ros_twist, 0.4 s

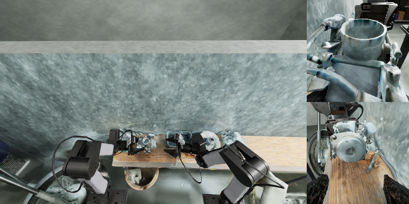R 261 -11 117, 19 97 -17, 98 -20 -4, 70. L 266 140 95, 15 -97 -19, -99 -15 1, 54. Camera -88 40 869, 68 5 -73, 4 -100 -2

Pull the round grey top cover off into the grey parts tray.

right_twist: {linear: {x: -0.001, y: 0.001, z: 0.001}, angular: {x: 0.01, y: 0.00, z: 0.01}}
right_gripper: {position: 0.070}
left_twist: {linear: {x: 0.000, y: 0.000, z: 0.002}, angular: {x: -0.01, y: -0.02, z: -0.01}}
left_gripper: {position: 0.014}
